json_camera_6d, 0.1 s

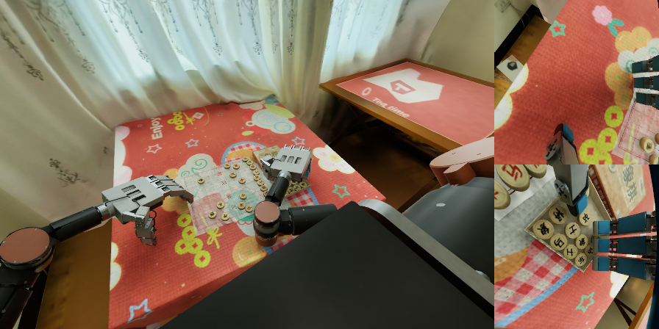R 147 45 784, 15 69 71, -84 46 -27, 23, tips -99 -67 135, -93 -102 130, -68 -118 126, -41 -133 122. L -277 189 629, -18 79 59, 10 -58 81, 145, tips -104 36 147, -159 208 125, -127 221 126, -95 234 127. Base. Head -32 46. Camera 613, 0 -70 -72
{"right": {"position": [0.147, 0.045, 0.784], "rotation": [0.514, 0.561, -0.649, -0.845, 0.462, -0.269], "gripper": 0.023, "thumb": [-0.099, -0.067, 0.135], "index": [-0.093, -0.102, 0.130], "middle": [-0.068, -0.118, 0.126], "ring": [-0.041, -0.133, 0.122]}, "left": {"position": [-0.277, 0.189, 0.629], "rotation": [-0.978, -0.207, -0.029, 0.099, -0.579, 0.810], "gripper": 0.145, "thumb": [-0.104, 0.036, 0.147], "index": [-0.159, 0.208, 0.125], "middle": [-0.127, 0.221, 0.126], "ring": [-0.095, 0.234, 0.127]}, "base": [0.000, 0.000, 0.000], "head": [-0.558, 0.803]}

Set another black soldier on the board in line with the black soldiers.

{"right": {"position": [0.148, 0.048, 0.787], "rotation": [0.514, 0.561, -0.649, -0.845, 0.462, -0.269], "gripper": 0.027, "thumb": [-0.099, -0.067, 0.135], "index": [-0.093, -0.102, 0.130], "middle": [-0.067, -0.118, 0.126], "ring": [-0.041, -0.133, 0.122]}, "left": {"position": [-0.277, 0.189, 0.629], "rotation": [-0.978, -0.208, -0.029, 0.099, -0.578, 0.810], "gripper": 0.144, "thumb": [-0.104, 0.036, 0.147], "index": [-0.159, 0.207, 0.126], "middle": [-0.127, 0.221, 0.126], "ring": [-0.095, 0.235, 0.127]}, "base": [0.000, 0.000, 0.000], "head": [-0.558, 0.803]}
